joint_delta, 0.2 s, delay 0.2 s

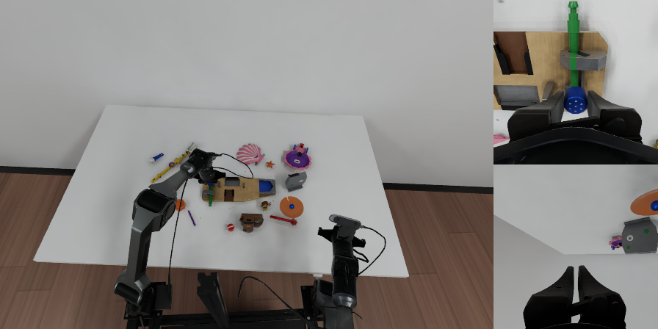R joints -14 34 -15 -5 21 7, 207 -362 176, 78 -27 -57, 29 95 -4, 4. L joints -27 126 -99 2 57 -24, 442 112 61, 17 -4 -98, 0 100 -4, 26. Camera -156 -22 1053, 57 -2 -82, 1 -100 3

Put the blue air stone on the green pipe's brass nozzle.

R500500500500500500499 L499504498500493501497
